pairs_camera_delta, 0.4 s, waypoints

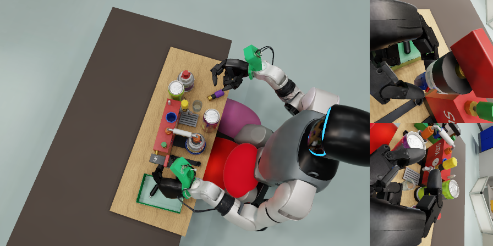R 114 -121 961, -56 82 -13, -82 -54 15, 24, tips 4 70 132, 2 103 125, -42 41 60. L -59 145 1010, -12 -61 78, 99 -15 3, 24, tips 5 -70 129, 1 -102 125, -42 -41 59. Camera 1110, 0 -26 -97

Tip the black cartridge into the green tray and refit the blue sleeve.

R: position x=+1 y=+8 z=-3 rotation rx=-0.2 ry=-0.4 rz=-1.9 grip=+7 thumb thumb_x=+0 thumb_y=+1 thumb_z=+0 index index_x=+0 index_y=-1 index_z=+0 | L: position x=+2 y=-1 z=+1 rotation rx=-0.4 ry=+0.1 rz=+0.6 grip=-24 thumb thumb_x=+0 thumb_y=+1 thumb_z=+0 index index_x=+0 index_y=-1 index_z=+0
